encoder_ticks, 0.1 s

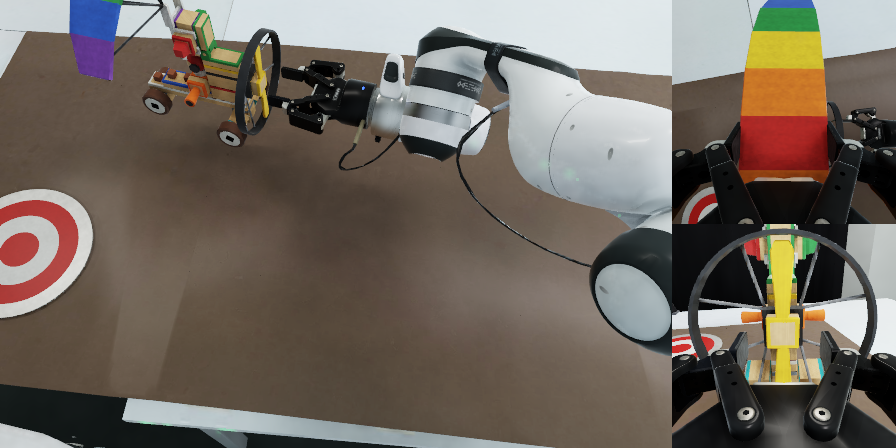R joints 20 37 15 -89 116 130 -139, 622 173 194, 18 98 0, 98 -18 -2, 64. L joints -12 -3 -1 -87 -2 116 2, 654 325 467, 49 -9 -86, -18 -98 1, 75. Camera -7 8 859, 49 6 -87, 10 -99 -1
2275,2473,2219,1031,3370,3523,470,64,1914,2015,2038,1056,2023,3367,2075,75

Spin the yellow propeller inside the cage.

2278,2479,2220,1037,3370,3526,469,64,1914,2013,2038,1053,2023,3369,2075,34
